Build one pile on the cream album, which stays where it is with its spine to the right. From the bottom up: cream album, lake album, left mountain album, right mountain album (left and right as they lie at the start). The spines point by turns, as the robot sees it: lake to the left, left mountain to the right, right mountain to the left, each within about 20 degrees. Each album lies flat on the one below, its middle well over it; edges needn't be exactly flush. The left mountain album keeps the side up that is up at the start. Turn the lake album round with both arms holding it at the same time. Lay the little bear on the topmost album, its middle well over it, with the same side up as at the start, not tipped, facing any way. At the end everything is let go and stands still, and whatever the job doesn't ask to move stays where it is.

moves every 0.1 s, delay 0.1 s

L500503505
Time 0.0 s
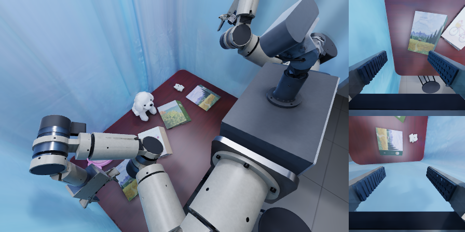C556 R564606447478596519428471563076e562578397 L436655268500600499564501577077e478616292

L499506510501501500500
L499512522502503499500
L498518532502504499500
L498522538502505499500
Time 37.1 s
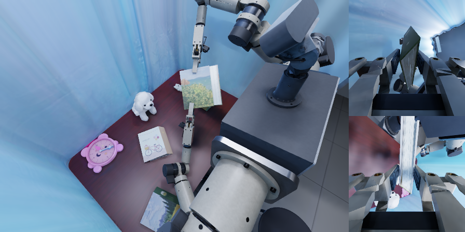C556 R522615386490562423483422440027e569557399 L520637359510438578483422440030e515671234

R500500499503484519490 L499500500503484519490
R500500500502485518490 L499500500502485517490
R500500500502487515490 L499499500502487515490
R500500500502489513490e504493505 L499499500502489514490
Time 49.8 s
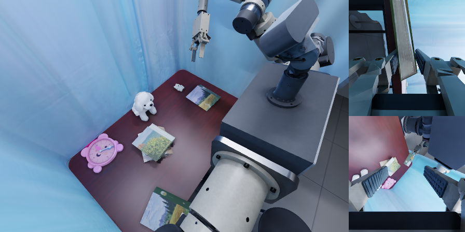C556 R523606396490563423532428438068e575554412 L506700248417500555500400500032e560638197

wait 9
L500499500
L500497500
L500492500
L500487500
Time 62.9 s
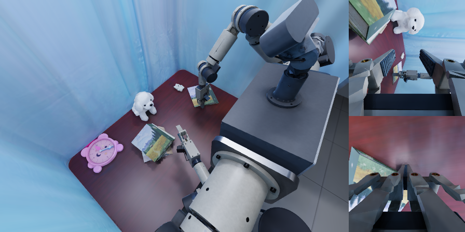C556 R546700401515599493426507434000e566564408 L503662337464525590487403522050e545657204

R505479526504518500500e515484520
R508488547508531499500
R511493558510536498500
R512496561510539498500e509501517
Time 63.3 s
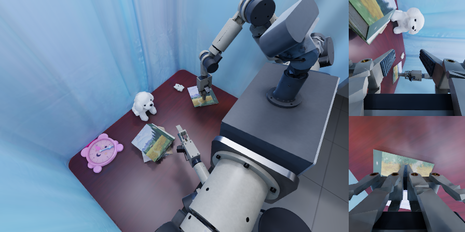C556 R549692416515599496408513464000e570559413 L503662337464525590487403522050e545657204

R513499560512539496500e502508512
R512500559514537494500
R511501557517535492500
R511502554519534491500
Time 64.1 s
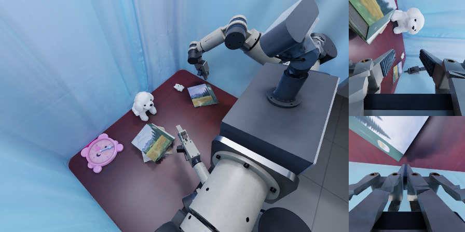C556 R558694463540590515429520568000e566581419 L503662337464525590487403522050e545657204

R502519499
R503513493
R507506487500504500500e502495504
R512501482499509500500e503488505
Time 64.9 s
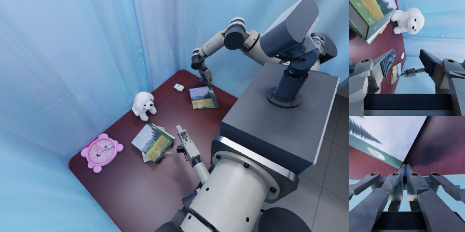C556 R567702452542591505450519584000e567582421 L503662337464525590487403522050e545657204

R512499473499511502500e504482502
R509499472498509502500e504484502
R505500472498507503500
R504500472498505504500
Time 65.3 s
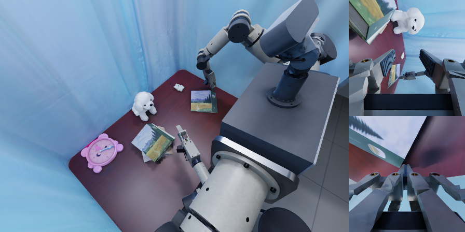C556 R572702440539592496464519591000e568575421 L503662337464525590487403522050e545657204

R502499471498503505500
R500499471498501505500
R497500472498498506500
R496500472498496507500
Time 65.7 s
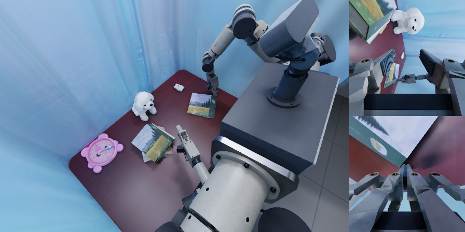C556 R572702427531595492465520592000e568568416 L503662337464525590487403522050e545657204

R495500472499494508500
R494500472499493508500
R496500480499495506500
R497500487499496504500
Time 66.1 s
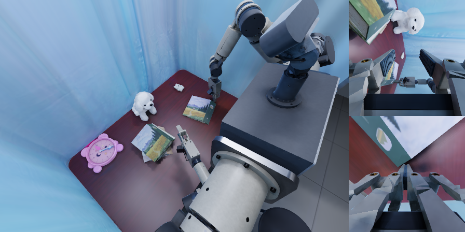C556 R570703415520598492455517588000e567563409 L503662337464525590487403522050e545657204

R499500493
hold
hold
hold
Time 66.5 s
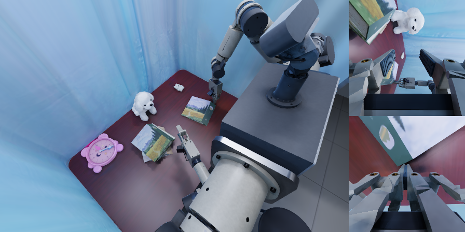C556 R569703412518598492453516587000e567562408 L503662337464525590487403522050e545657204

Le501499500
L501501501501499498500e500500500
L502502502502499496500e499501501
L504502504502500493500e499501502
L504503504503500491500e498502503
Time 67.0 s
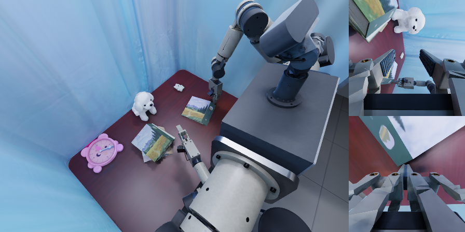C556 R569703412518598492453516587000e567562408 L504663338465525590482404520050e545657204

L505503505504499489500e498503503
L507504506504498487500e497503504
L508504507504499486500e497504505
L509505508504499484500e497504505
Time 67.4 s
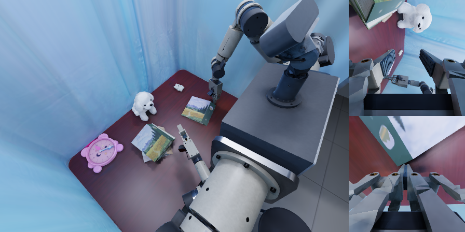C556 R569703412518598492453516587000e567562408 L507665340468526591464408514050e544658205

L509505508505498482500e496504506
L510505509505498481500e496504506
L511506510505498480500e496504507
L512506510505498479500e495505506
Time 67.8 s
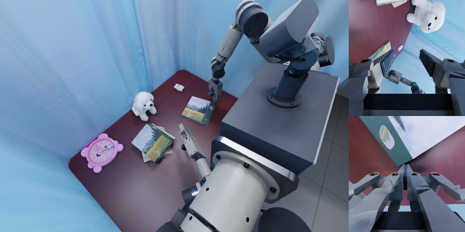C556 R569703412518598492453516587000e567562408 L511667344473528592439421506050e542660208

L512506510505498478500e495505507
L513506510505497477500e495505507
L514507510504497476500e494505508
L514506510504498475500e494505508
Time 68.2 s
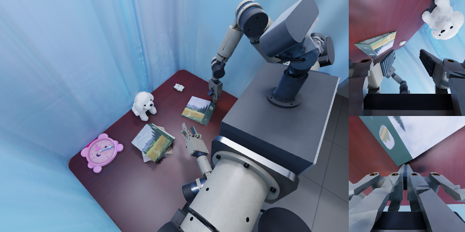C556 R569703412518598492453516587000e567562408 L517670348480530593415448498050e540662211

L514506510503497474500e494505508
L514507510502497474500e494505509
L514506510503497474500e494504508
L514507509502496474500e494504508
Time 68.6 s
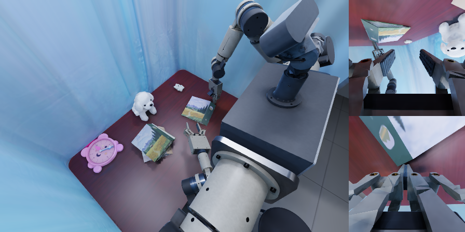C556 R569703412518598492453516587000e567562408 L523674353488532594401487492050e537664215

L515507509501496474500e493504509
L515507509500497474500e493504509
L515507509500497475500e493504509
L514506508500496475500e493504508
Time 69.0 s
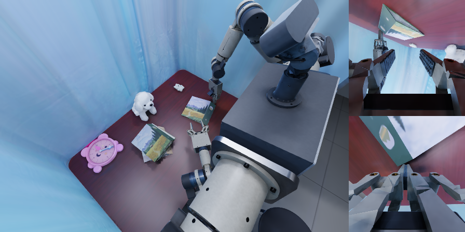C556 R569703412518598492453516587000e567562408 L530677357496534594405528486050e534666219

L514507507499496475500e493503509
L513507507498496476500e494503509
L513506507498496477500e494503509
L513506506498496477500e494503508
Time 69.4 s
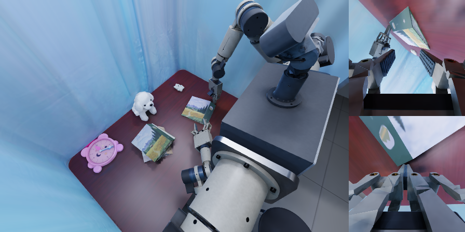C556 R569703412518598492453516587000e567562408 L536680360504536593424561479050e531667222

L512506505497497478500e494502508
L511506505496497479500e494502508
L510506505497496481500e495502507
L510505504497496482500e495502506
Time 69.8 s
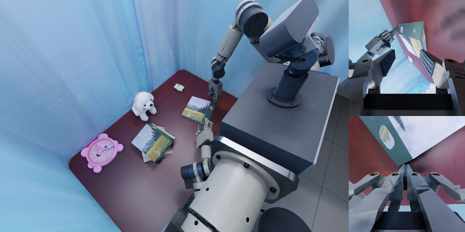C556 R569703412518598492453516587000e567562408 L541683362511538592450582472050e529668226

L509505503496497484500e495501506
L508504504497497485500e496501506
L507504503497497486500e496501505
L506504502497497488500e496501505
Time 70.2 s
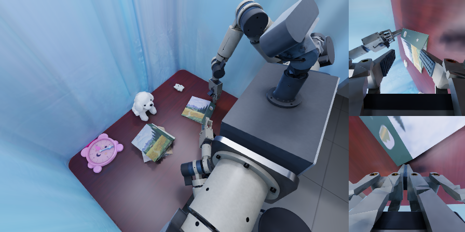C556 R569703412518598492453516587000e567562408 L544686363516539591473590465050e527669228

L505503502497497490500e497501504
L504502502498498492500e498500504
L503501502499499493500e498500502
L503501501499499495500e498500502
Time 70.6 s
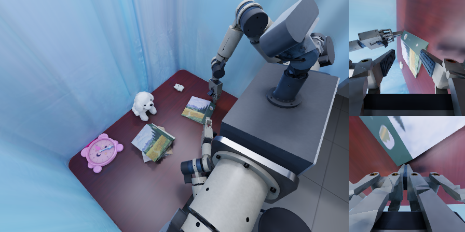C556 R569703412518598492453516587000e567562408 L546687364518540590487591461050e525669230

Le499500501
Le500500501
hold
hold
